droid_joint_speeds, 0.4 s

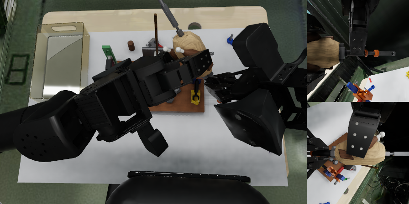R joints -83 -70 63 -139 -138 53 -40, 329 -84 297, 42 55 -73, 74 -66 -7, 12. L joints -47 51 -53 -146 -57 0 -48, 376 -41 345, 59 -77 -25, 41 55 -72, 75. Camera 137 8 821, 29 6 -96, 1 -100 -6

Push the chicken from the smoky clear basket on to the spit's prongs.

[0.00, -0.01, 0.00, 0.00, 0.01, 0.00, 0.00, 1.00, 0.00, 0.00, 0.00, -0.01, -0.03, 0.00, 0.00, 0.14]
